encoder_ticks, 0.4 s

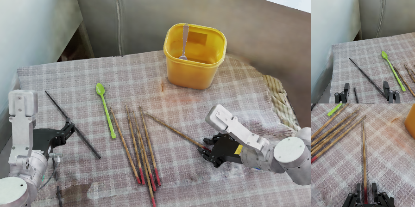R joints 28 54 -62 -105 49 30 2, 408 -116 21, 45 52 -73, 76 -66 0, 22. L joints 5 23 1 -125 -33 62 13, 468 241 146, 81 -9 -58, -13 -99 -3, 70. Camera 140 52 853, 44 -6 -90, -14 -99 0
2361,2661,1342,854,2609,2391,2069,22,2110,2309,2056,624,1677,2753,2201,70

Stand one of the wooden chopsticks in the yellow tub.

2362,2657,1339,860,2610,2392,2073,0,2110,2309,2056,624,1677,2753,2201,70
